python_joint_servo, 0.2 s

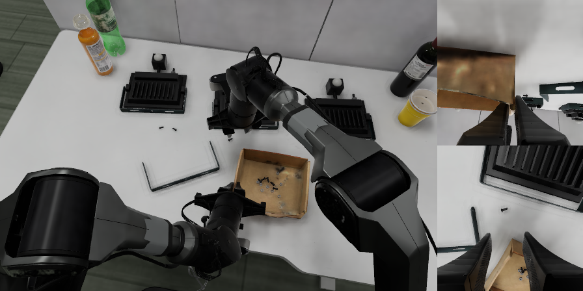R joints 42 130 -107 -3 67 14, 373 -2 87, 10 6 -99, 43 -90 -2, 35. L joints -76 118 -57 78 48 38, 240 -20 50, 73 -4 -68, -2 100 -8, 6. Camera 13 -28 705, 45 9 -89, 19 -98 0
right.servo_j([0.725, 2.275, -1.874, -0.045, 1.175, 0.251])
right.gripper.move(0.035)
left.servo_j([-1.328, 2.063, -0.991, 1.357, 0.841, 0.664])
left.gripper.move(0.006)

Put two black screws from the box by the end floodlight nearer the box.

right.servo_j([0.696, 2.044, -1.569, -0.051, 1.152, 0.129])
right.gripper.move(0.036)
left.gripper.move(0.003)
